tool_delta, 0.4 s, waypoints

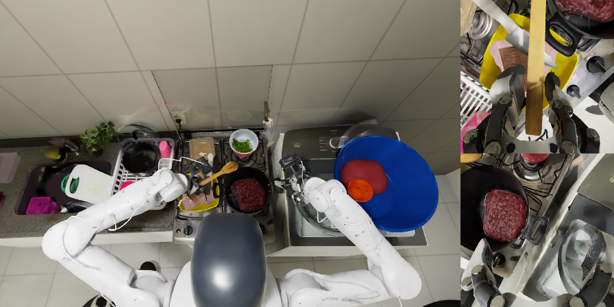R 232 914 364, -32 74 59, 88 0 48, 119. L -143 974 342, 33 89 30, 64 2 -77, 23. Camera 1201, -1 89 46, 100 1 0

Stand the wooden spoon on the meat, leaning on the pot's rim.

R500500500500500500502 L500592478501487495477
